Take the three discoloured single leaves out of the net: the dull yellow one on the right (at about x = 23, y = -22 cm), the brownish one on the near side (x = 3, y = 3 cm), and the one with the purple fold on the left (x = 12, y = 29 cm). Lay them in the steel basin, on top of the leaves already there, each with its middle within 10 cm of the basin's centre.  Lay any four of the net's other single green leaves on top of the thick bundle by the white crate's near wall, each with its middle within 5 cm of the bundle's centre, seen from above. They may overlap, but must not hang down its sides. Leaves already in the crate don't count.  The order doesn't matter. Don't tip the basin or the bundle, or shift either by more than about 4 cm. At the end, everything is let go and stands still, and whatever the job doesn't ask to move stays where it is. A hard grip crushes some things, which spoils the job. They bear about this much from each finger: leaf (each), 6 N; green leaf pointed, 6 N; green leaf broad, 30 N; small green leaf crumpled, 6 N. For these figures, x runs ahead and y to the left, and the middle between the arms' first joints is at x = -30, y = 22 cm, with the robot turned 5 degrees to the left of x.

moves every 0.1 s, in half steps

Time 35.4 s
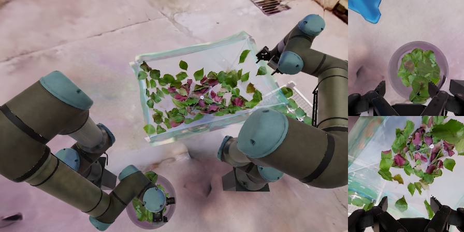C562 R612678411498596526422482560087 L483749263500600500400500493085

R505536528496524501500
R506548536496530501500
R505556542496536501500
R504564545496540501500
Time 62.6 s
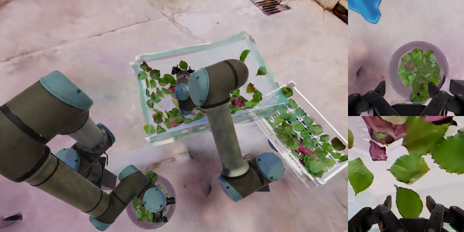C562 R516729460506540591401489511070 L483749263500600500400500493085

hold
hold
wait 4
R500500500500500500493
R500500500500500500493
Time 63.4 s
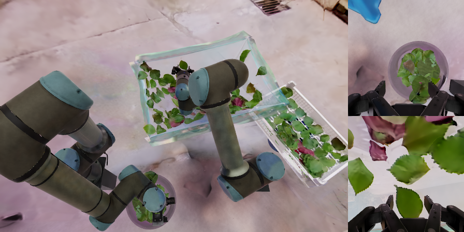C562 R516729460506540591401489511063 L483749263500600500400500493085

hold
hold
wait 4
R500500500500500500494
R500500500500500500494
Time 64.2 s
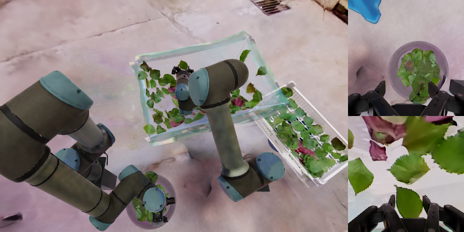C562 R516729460506540591401489511057 L483749263500600500400500493085

hold
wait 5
R499484496
R499456488
R498442484
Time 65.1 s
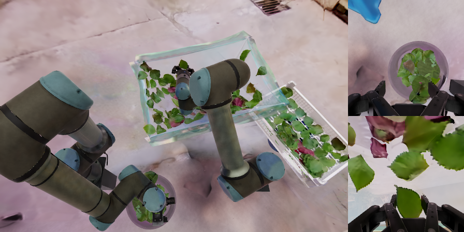C562 R516725458506541591401489511054 L483749263500600500400500493085

R497458490
R499486496
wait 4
R503490495499500498500
R510470485494502491500
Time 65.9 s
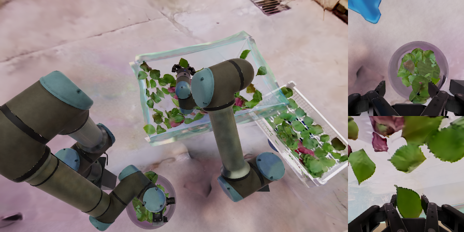C562 R516721457506541591401490511054 L483749263500600500400500493085

R524444467487504483500
R539420446481504476500
R552412426478504471500
R560412413477504469500
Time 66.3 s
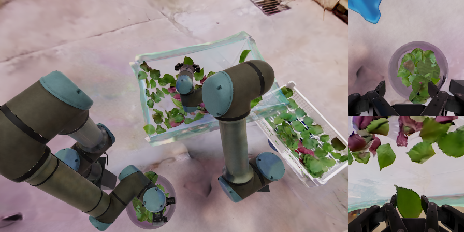C562 R524708447516550585401506514054 L483749263500600500400500493085

R559422412480504470500
R551438422483502476500
R535462447490500484500
R516482475494500491500
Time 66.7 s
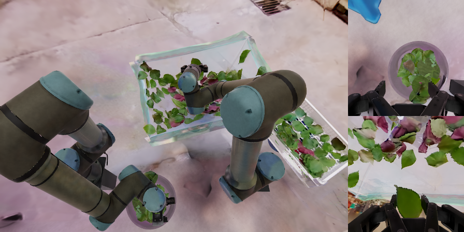C562 R532698434524555580403521514054 L483749263500600500400500493085

R504496493
hold
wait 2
R508498506
R535492524498506501500
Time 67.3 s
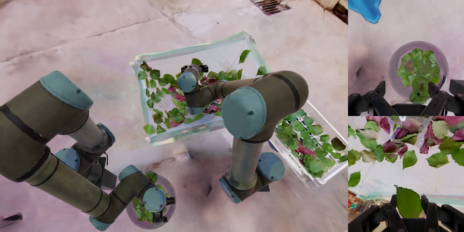C562 R532698434525555580404522514054 L483749263500600500400500493085

R577486548494512502500
R623478566488520503500
R663472576487526506500
R701464578486530508500
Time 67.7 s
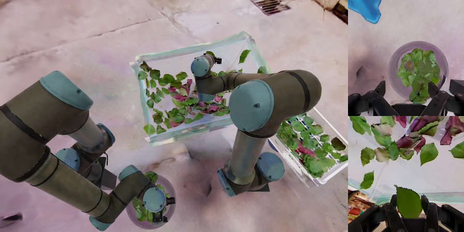C562 R551695444532560573405522523054 L483749263500600500400500493085

R734456569484534510500
R762450549483536513500
R778444524483538515500
R785440496486540516500
